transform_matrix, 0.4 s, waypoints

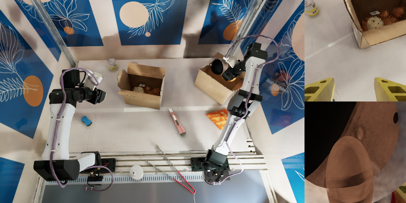R 476 -441 189, 37 26 -89, 71 -70 9, 57. L 293 253 290, 56 -33 -76, -49 -87 1, 42. Camera -169 -5 998, 50 0 -87, -1 -100 -1
right matrix: 0.602 0.707 0.370 0.476 0.665 -0.701 0.257 -0.441 0.441 0.092 -0.893 0.189; gripper: 0.057
left matrix: 0.664 -0.494 0.561 0.293 -0.372 -0.870 -0.325 0.253 0.649 0.007 -0.761 0.290; gripper: 0.042

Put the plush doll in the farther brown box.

right matrix: 0.709 0.691 0.139 0.472 0.675 -0.722 0.152 -0.438 0.206 -0.014 -0.979 0.112; gripper: 0.046
left matrix: 0.665 -0.495 0.559 0.293 -0.372 -0.869 -0.326 0.253 0.647 0.009 -0.762 0.290
